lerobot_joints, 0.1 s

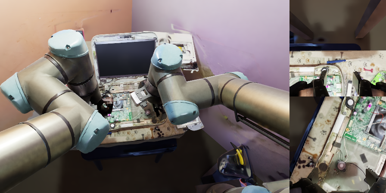R joints 98 -87 133 -137 -87 75, 369 -110 56, 0 6 -100, 91 41 2, 88. L joints 43 -91 126 -121 -101 -44, 329 85 112, -19 -6 -98, 3 100 -7, 50. Camera 71 6 767, 44 -13 -89, -14 -99 8
{"right_j1.pos": 98.1, "right_j2.pos": -86.6, "right_j3.pos": 132.9, "right_j4.pos": -136.7, "right_j5.pos": -87.3, "right_j6.pos": 74.5, "right_grip.pos": 100, "left_j1.pos": 43.3, "left_j2.pos": -91.2, "left_j3.pos": 126.1, "left_j4.pos": -120.8, "left_j5.pos": -100.6, "left_j6.pos": -43.6, "left_grip.pos": 58}

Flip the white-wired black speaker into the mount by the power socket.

{"right_j1.pos": 98.2, "right_j2.pos": -86.1, "right_j3.pos": 133.1, "right_j4.pos": -137.4, "right_j5.pos": -87.3, "right_j6.pos": 74.6, "right_grip.pos": 54, "left_j1.pos": 43.3, "left_j2.pos": -91.2, "left_j3.pos": 126.1, "left_j4.pos": -120.8, "left_j5.pos": -100.6, "left_j6.pos": -43.6, "left_grip.pos": 57}
